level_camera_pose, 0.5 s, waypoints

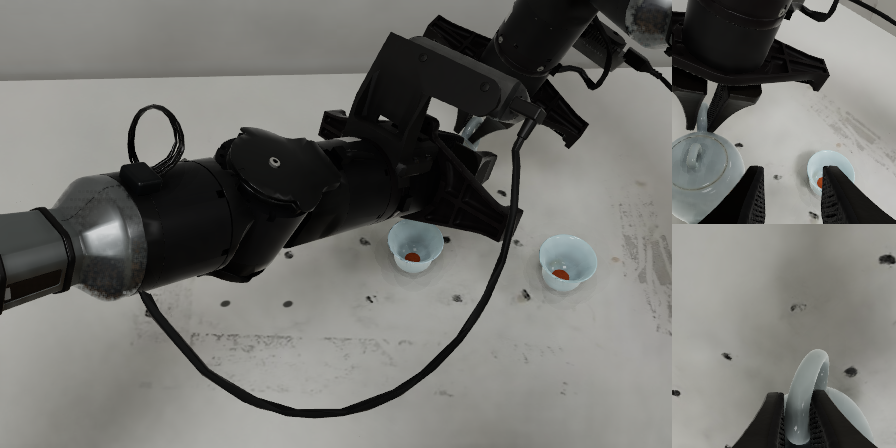R 127 517 486, -24 96 14, 78 28 -56, 11. L 95 422 362, 65 50 57, 71 -13 -69, 25. Camera 647, -1 81 58, 100 1 0
R532629372476596514578528444011 L524605341565550557571487431025

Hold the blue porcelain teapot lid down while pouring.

R545622366469594514584534458000 L534609342562548563572497431024
